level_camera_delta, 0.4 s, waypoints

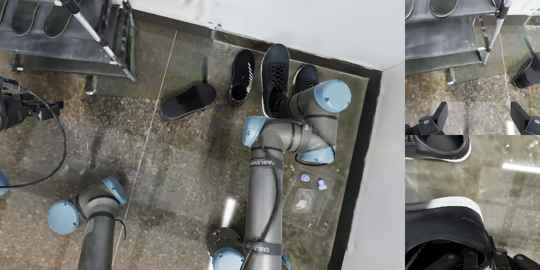R 256 834 153, -14 99 2, -15 0 -99, 15. L -442 657 166, 15 88 44, 96 -3 -27, 88. Camera 1079, 0 100 10, 100 0 0

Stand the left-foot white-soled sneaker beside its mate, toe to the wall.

R520511508501508502485
